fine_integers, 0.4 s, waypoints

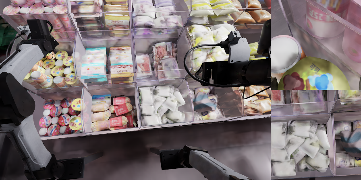R 274 -325 356, 49 1 -87, -2 -100 -2, 98. L 602 402 173, 58 59 -57, 72 -70 1, 79. Camera 83 -38 705, 39 -7 -92, -8 -100 4
27397,-32547,35559,-30274,314,-7930,9820,60225,40233,17348,-23046,-9810,-12178,7892

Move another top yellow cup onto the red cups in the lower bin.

27407,-32538,35578,-30266,313,-7946,9820,59612,40184,16027,-23205,-9767,-11805,7806
